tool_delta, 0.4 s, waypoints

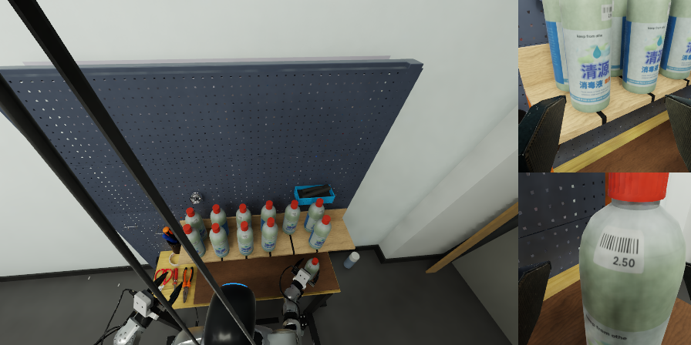R 257 1003 350, 66 1 75, 75 0 -66, 81. L -280 729 207, 47 0 88, 88 -1 -47, 62. Camera 1145, 1 72 70, 100 -1 0

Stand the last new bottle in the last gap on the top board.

R499506506498500500437 L500500500499499500501
